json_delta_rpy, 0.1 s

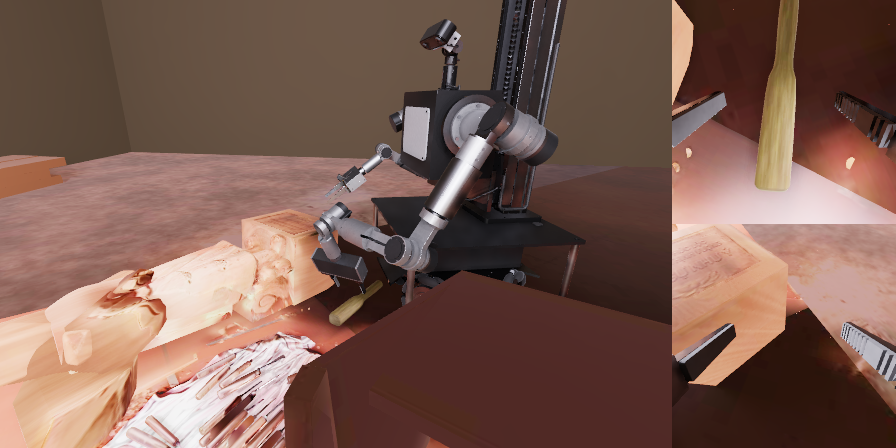R 317 -399 294, 79 0 -62, 0 -100 0, 92. L 281 28 101, -33 -41 -85, -81 59 3, 92. Camera 436 1045 702, -10 -93 -34, -99 10 0

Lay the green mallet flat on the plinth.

{"left": {"position": {"x": -3.8, "y": -2.5, "z": -5.1}, "rotation": {"roll": -0.7, "pitch": -0.2, "yaw": -1.2}}}
